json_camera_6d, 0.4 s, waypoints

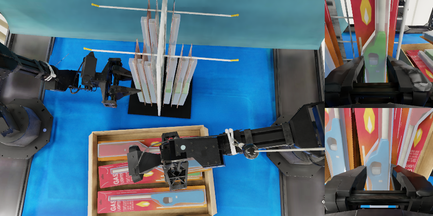R 31 170 777, -1 34 94, -15 -93 34, 36. L -76 -74 813, 100 7 -1, -7 95 -29, 36. Camera 916, 1 -27 -96
{"right": {"position": [0.031, 0.170, 0.777], "rotation": [-0.989, 0.136, -0.065, -0.150, -0.929, 0.339], "gripper": 0.036}, "left": {"position": [-0.076, -0.074, 0.813], "rotation": [0.012, -0.290, -0.957, -0.073, 0.954, -0.290], "gripper": 0.036}}

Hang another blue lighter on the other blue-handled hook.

{"right": {"position": [0.072, 0.119, 0.775], "rotation": [-0.959, 0.162, -0.233, -0.250, -0.871, 0.422], "gripper": 0.000}, "left": {"position": [-0.073, -0.077, 0.810], "rotation": [0.000, -0.274, -0.962, -0.078, 0.959, -0.273], "gripper": 0.000}}
